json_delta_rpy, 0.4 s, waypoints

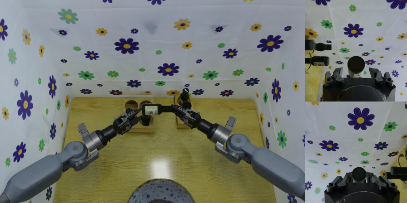R 493 -67 279, 57 82 0, 0 0 -100, 32. L 469 67 279, 57 -82 -1, 1 0 100, 65. Camera 9 7 1182, 50 1 -87, 0 -100 -1

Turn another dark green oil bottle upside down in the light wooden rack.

{"right": {"position": {"x": -0.2, "y": 0.3, "z": 0.2}, "rotation": {"roll": 0.0, "pitch": -0.1, "yaw": 0.0}, "grip": 0.00}, "left": {"position": {"x": 21.8, "y": -34.2, "z": 1.0}, "rotation": {"roll": 0.0, "pitch": -0.1, "yaw": 0.0}, "grip": 0.60}}
